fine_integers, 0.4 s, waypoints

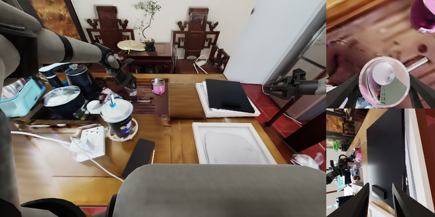R 496 -417 120, 56 69 -45, -11 -48 -87, 31. L 612 246 52, 44 -23 -87, -48 -88 -1, 65. Base. Camera 64 60 432, 69 0 -72, 0 -100 0
49604,-41724,11977,-20353,4746,-5625,3125,61246,24610,5197,28325,-7303,7607,6512,0,0,0

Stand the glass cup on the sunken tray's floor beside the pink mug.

49613,-41729,12004,-20348,4745,-5633,3204,55754,12737,4329,27661,-8494,7079,5480,0,0,4
